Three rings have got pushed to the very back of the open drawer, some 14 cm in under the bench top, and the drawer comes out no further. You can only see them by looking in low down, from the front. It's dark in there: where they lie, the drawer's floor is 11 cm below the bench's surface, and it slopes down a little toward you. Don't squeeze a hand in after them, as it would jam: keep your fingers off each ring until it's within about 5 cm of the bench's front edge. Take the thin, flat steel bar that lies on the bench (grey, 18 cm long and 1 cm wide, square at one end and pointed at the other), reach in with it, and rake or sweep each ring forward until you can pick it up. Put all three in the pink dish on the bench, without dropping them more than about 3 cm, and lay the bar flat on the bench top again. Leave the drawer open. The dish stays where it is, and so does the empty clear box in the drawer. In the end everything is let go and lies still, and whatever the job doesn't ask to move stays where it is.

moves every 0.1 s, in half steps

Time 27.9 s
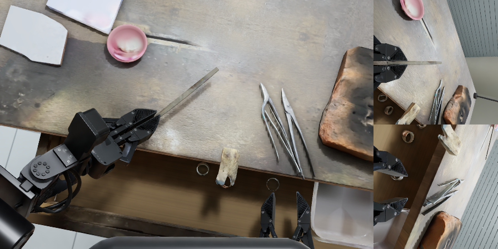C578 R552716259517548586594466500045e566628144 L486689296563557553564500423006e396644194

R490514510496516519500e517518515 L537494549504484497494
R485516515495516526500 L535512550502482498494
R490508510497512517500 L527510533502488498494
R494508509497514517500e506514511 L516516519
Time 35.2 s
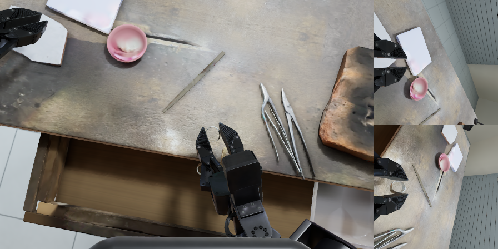C578 R511687290477559578596500528028e578652175 L430678339562561549562500421016e385638223

R452492563504486501490 L433494539
R469492545502492500490 L453494528
R468494543502490500490 L481498514
R456496552502486502490 L497500505
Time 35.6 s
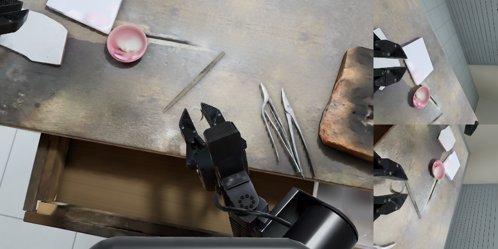C578 R502687299470558576593500537028e574658187 L423677344562561549562500421016e384636227

R454496561502486500490
R468494543502492500490
R468492543502490502490
R455498548500486500490
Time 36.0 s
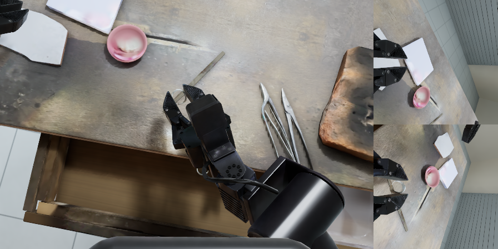C578 R494687307463558573589500545028e571661199 L423677344562561549562500421016e384636227

R454494561502486500490
R466492544502490502490
R470494543502490500490
R455498548500486500490e496494578
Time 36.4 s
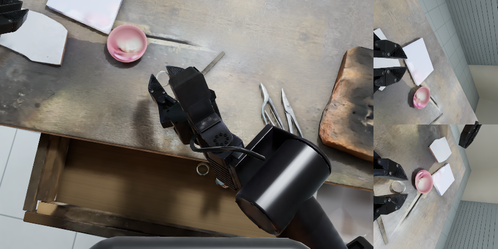C578 R486687316456558569585501553028e568662212 L423677344562561549562500421016e384636227

R451494559502486500490e497490591
R473492547504492499490
R468494543502490500490
R455498548500486500490
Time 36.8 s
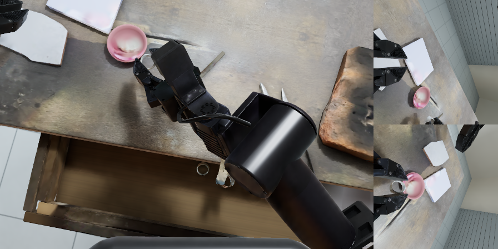C578 R478687325451558565580500560028e567660226 L423677344562561549562500421016e384636227

R449492560502486500490
R466492542502490500490
R470502541502490500490e502476557
R464514542500488500490e503472561
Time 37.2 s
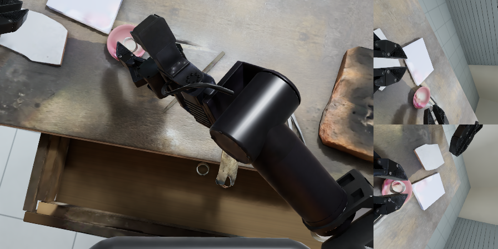C578 R470688333445558560574501567027e565656237 L423677344562561549562500421016e384636227

R473516545502490498490
R476510534502492500490
R485516517
R494522509e507490515
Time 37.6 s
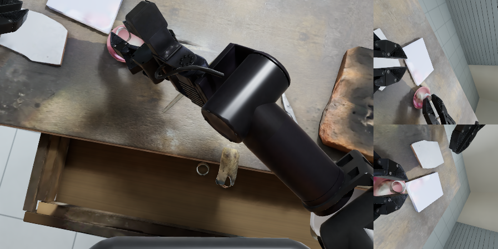C578 R466691339442557558571501571027e564653244 L423677344562561549562500421016e384636227

R496524503e511492512
R503518505
R500514502
R500512502
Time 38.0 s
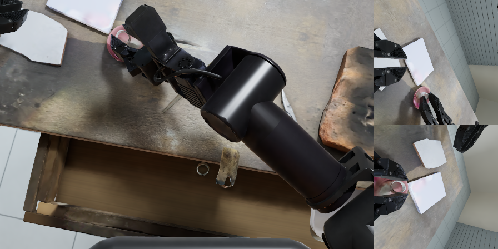C578 R466695339442557558571500571027e565652246 L423677344562561549562500421016e384636227

R498512502
R498514500e508492511
R498514500e511490512
R503508505
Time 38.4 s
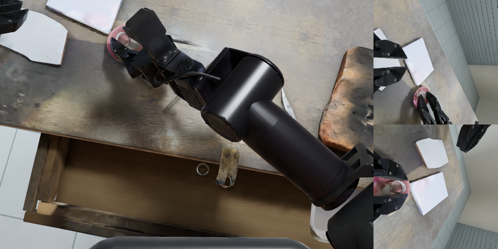C578 R465697339442557558571500571027e566651247 L423677344562561549562500421016e384636227

hold
hold
hold
R500498500500500500514
R500498500500500500511
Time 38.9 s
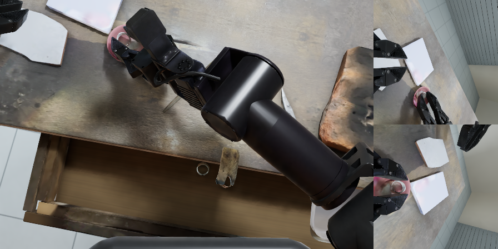C578 R466698339442558558571500571031e566651247 L423677344562561549562500421016e384636227

R500498500500500500509
hold
hold
hold
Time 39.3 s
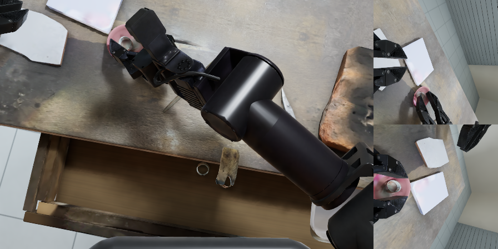C578 R465697339442558558571500571037e566651247 L423677344562561549562500421016e384636227

hold
R504452497
R507406492
R523418481504504501508
R538464459504508501508
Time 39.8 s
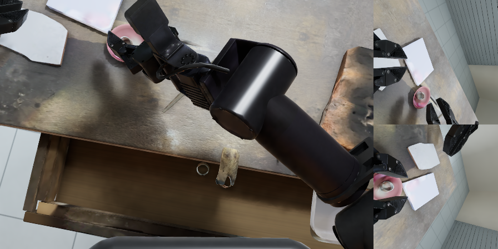C578 R469684336443557560572499569041e569650247 L423677344562561549562500421016e384636227

R546498437498508500506
R527502455
R529502461498504500500
R541504451500506500500
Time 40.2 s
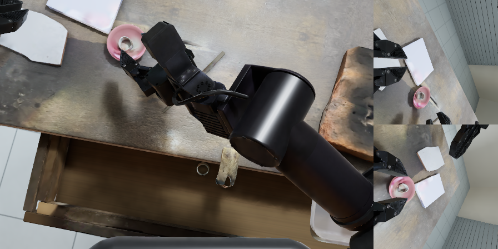C578 R476683327446557562575500566045e575653238 L423677344562561549562500421016e384636227

R546508439500506500500
R531510455
R530508457498504500500
R540504449498508500500
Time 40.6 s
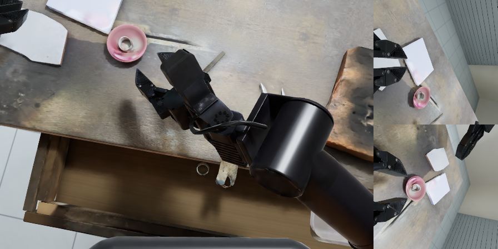C578 R483684317448557564577499563045e582654229 L423677344562561549562500421016e384636227

R546508437498508500500
R532508457
R532508457498504500500
R538502449500508500500
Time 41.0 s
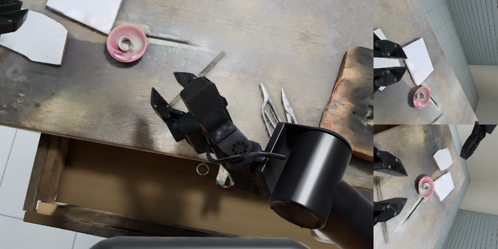C578 R491684308451557566580499560045e589654218 L423677344562561549562500421016e384636227

R544508438498508500500
R529508455
R534508456498504498500
R540504449500506500500
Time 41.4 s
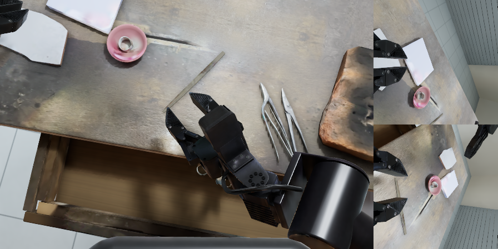C578 R498684299454557568582500557045e596650208 L423677344562561549562500421016e384636227

R546508437500506500500
R533510452
R531508453498504498500e524474450
R540504449498508500500e533462442
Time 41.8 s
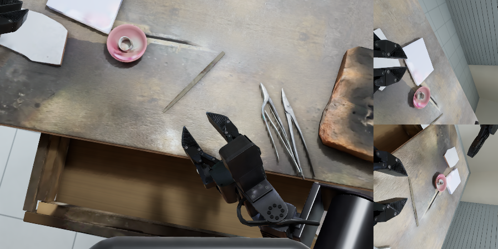C578 R506685289456557570585499553045e604644198 L423677344562561549562500421016e384636227

R543510434496508501500
R531510453
R530510451498504498500
R542504448500506500500
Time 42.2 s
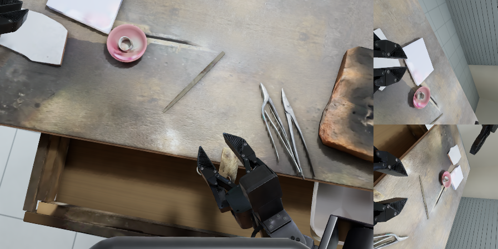C578 R513685280460556572587500549045e611634190 L423677344562561549562500421016e384636227

R545510433496506501500
R530510451
R529516451498504498500
R538516447500508498500
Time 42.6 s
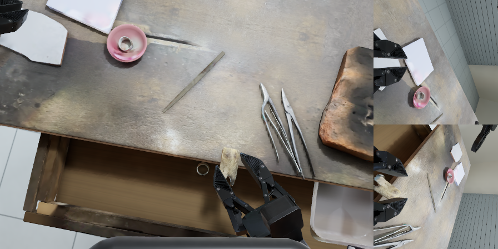C578 R521686271463556574589499545045e618623186 L423677344562561549562500421016e384636227

R542530430496508499500
R526524450496504499500
R513546465493504497500
R508562478494506499500
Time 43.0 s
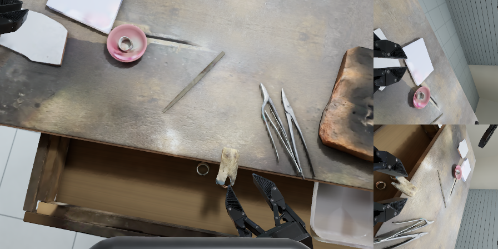C578 R526692263467558575591499541045e619618183 L423677344562561549562500421016e384636227

R505576476492508500500
R503548485496506499500e475522470
R497548495498504498500e469530470
R494564501498506498500
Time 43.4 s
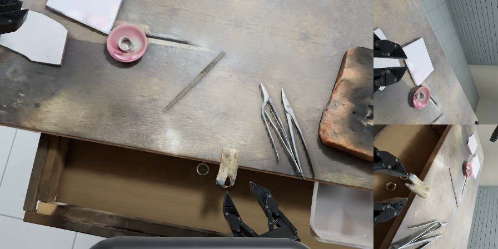C578 R526704261470560574593500538045e613625178 L423677344562561549562500421016e384636227

R494572501496508499500
R494550501
R493540508
R492538510
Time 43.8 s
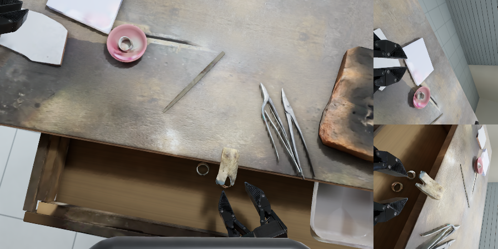C578 R525715262472561574594500535045e607632175 L423677344562561549562500421016e384636227

R492534510
R494526509
R495522507
R495518505500502500500
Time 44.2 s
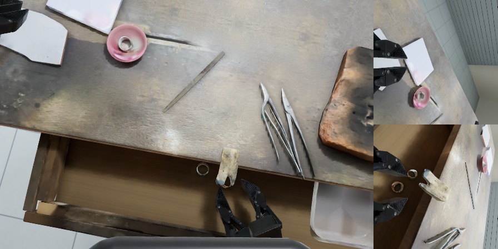C578 R524720264473561574594500535045e604635175 L423677344562561549562500421016e384636227

R496514503
R496512503
R496512503
R495512503
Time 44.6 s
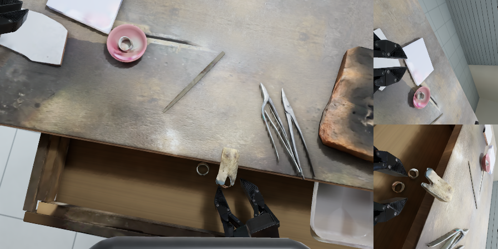C578 R524723264473561574594500534045e602637175 L423677344562561549562500421016e384636227

R495512503
R496506501
hold
hold
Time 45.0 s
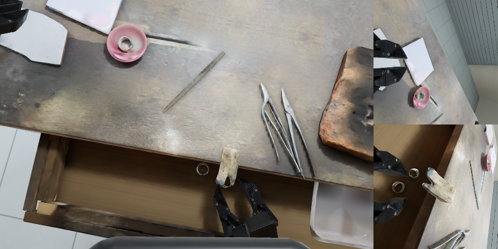C578 R523724265473561574594500534045e601638175 L423677344562561549562500421016e384636227

hold
R495512505
R494522511
R497522515
R498512509
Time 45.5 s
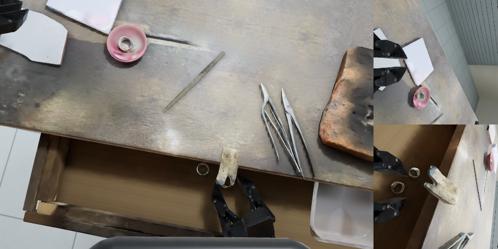C578 R523727267473561574594500534045e599640176 L423677344562561549562500421016e384636227

R499510506
R497512507
R497512507
R497510507
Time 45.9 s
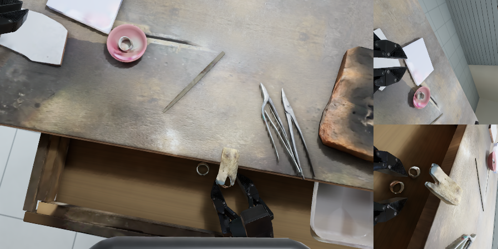C578 R522729268473561574594500534045e597642177 L423677344562561549562500421016e384636227

R497512507
R497512507
R499508504
R498502502500500500460
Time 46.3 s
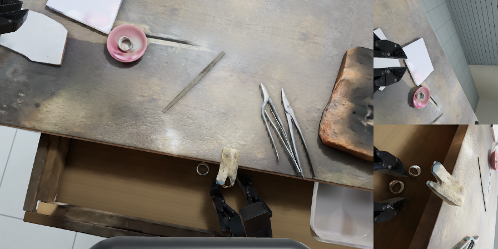C578 R522731269473561574594500534040e596643177 L423677344562561549562500421016e384636227

R498500500498500500460
R500500500498500500465
R500500500500500500474
R500500500500500500474
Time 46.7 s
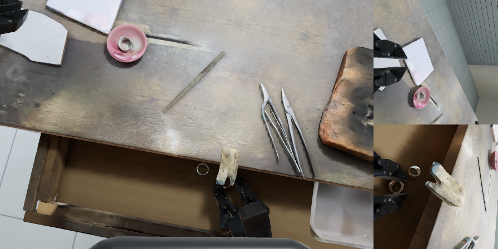C578 R522731269473562574594500534026e597642177 L423677344562561549562500421016e384636227

R502502500500500500474
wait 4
R506464468
R511430434
R511410426502496502490
R511402436505494503490
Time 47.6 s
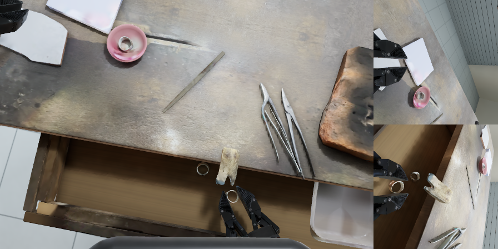C578 R524716259472560575594500535026e605632174 L423677344562561549562500421016e384636227

R513392463509494504490
R510386479514492507490e554422503
R499386504518488508490e546434513
R491392516516488507490
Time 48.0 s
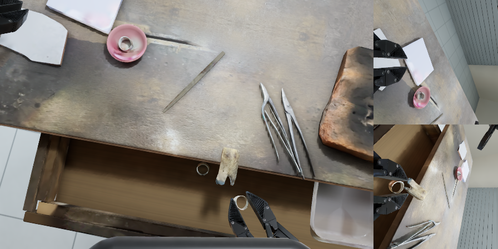C578 R525694257465550579591500541026e615620175 L423677344562561549562500421016e384636227

R478428539509490504490
R466466552502490500490
R463476565500492498490
R476476550
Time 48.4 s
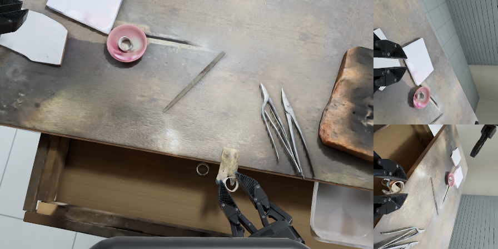C578 R519687266460550577588500547026e616622179 L423677344562561549562500421016e384636227

R474482550504496501490
R464496555500494500490
R459490568500494500490
R472488551
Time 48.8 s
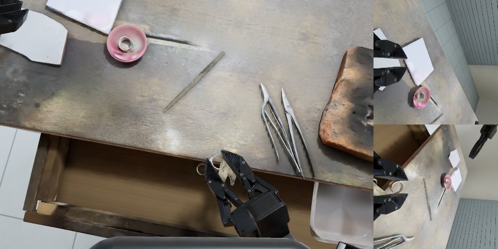C578 R513687276457551574586500550026e610632182 L423677344562561549562500421016e384636227

R472486553504496501490e464550516
R463496555500494500490
R462492569500496500490
R472490551
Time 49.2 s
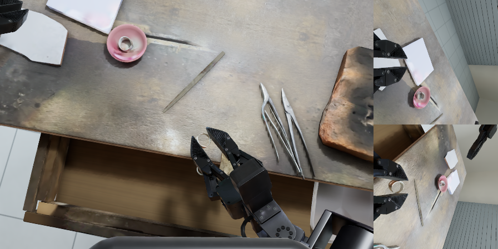C578 R506686287454552572584500554026e602643187 L423677344562561549562500421016e384636227

R471490549502496500490
R462500553500492498490
R459492568502492500490
R471492549
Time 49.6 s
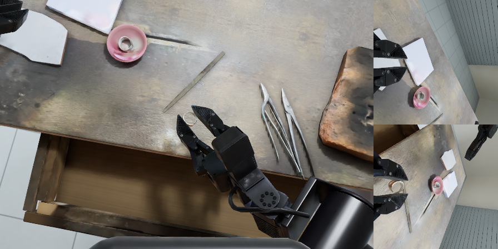C578 R500686297452553570582499557026e595651197 L423677344562561549562500421016e384636227

R471492549500496500490
R462500553498494498490
R459492568500494500490
R469492545
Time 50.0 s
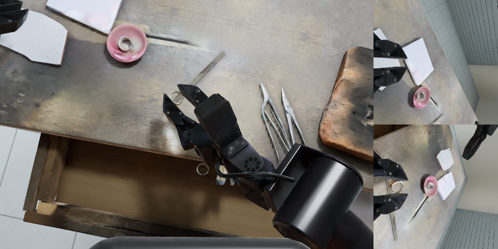C578 R493686307449554567580500560026e587656209 L423677344562561549562500421016e384636227

R471494547502496500490e462516543
R462500553500492498490
R458496564498492498490
R471492547
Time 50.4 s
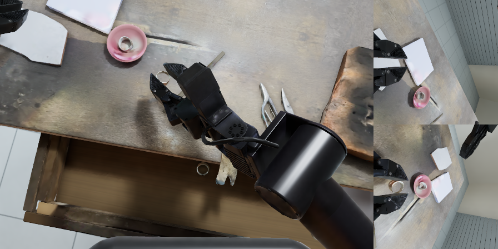C578 R486687317447555564577500564026e580658219 L423677344562561549562500421016e384636227

R471492547502496500490
R462500551500494500490
R458496564500494498490
R471494545
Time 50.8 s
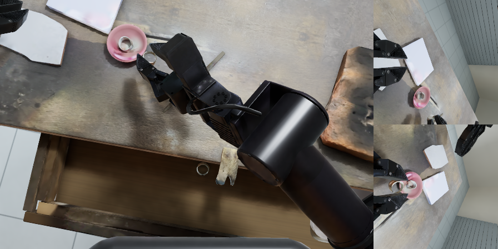C578 R480687327445556562575500567026e573657230 L423677344562561549562500421016e384636227

R471496545500494498490
R465506548498492498490
R468500554
R473500545500496500490
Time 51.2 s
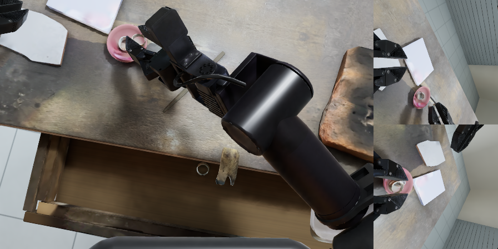C578 R474688336443557559572501569026e569654239 L423677344562561549562500421016e384636227

R481500525e497482535
R491510514e507486523
R498522511
R499526506
